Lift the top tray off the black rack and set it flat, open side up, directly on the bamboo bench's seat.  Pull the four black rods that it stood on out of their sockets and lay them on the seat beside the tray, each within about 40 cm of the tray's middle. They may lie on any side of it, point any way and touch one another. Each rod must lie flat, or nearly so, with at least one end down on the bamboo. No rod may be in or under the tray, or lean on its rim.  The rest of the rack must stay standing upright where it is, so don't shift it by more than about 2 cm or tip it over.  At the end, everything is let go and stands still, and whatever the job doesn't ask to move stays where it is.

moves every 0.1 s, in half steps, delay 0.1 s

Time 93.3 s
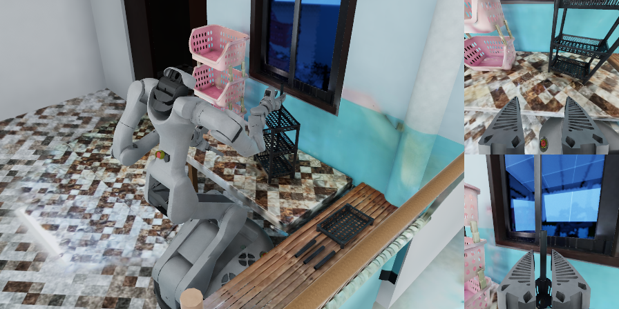C534 R570755786546503589589498454039e512744627 L478819733545571554574504433119e372753639 E500539

R506496500501500501461
R504496499501500501482
R504498499501500501485
R504496499501500501485
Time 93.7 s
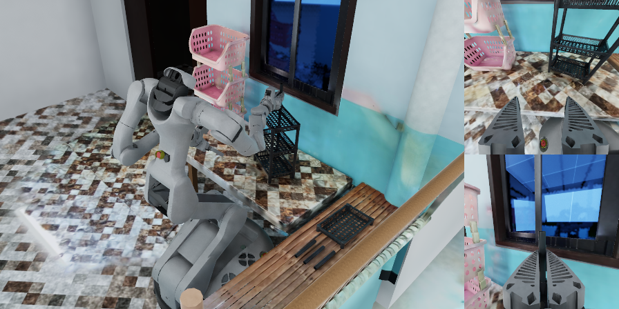C534 R570755786546503589589498454016e513744628 L478819733545571554574504433119e372753639 E500539

R506498497501502501485
R504476499
R501456499
R501454499
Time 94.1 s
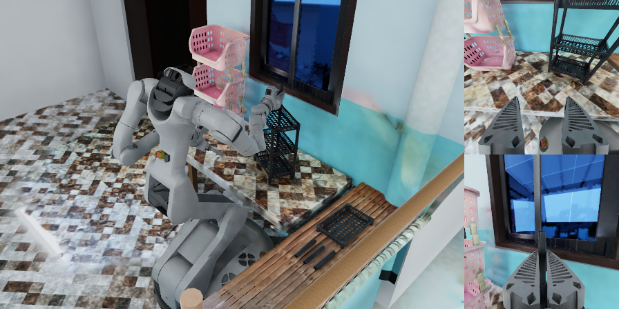C534 R570750786546503589589499454016e513744627 L478819733545571554574504433119e372753639 E500539

R504460499
R504478499
R503492500
hold
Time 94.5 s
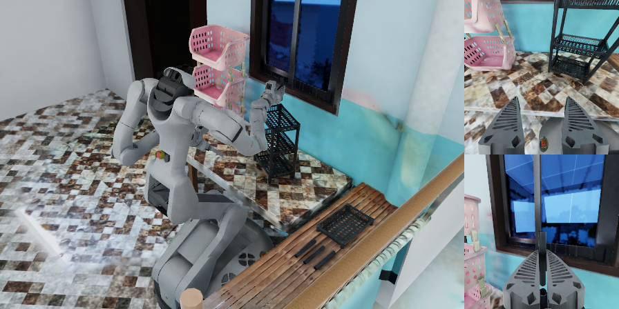C534 R570745786546503589589499454016e515744626 L478819733545571554574504433119e372753639 E500539

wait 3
R510500476
R517498452
R530500417499504501490
R537502392499506501490
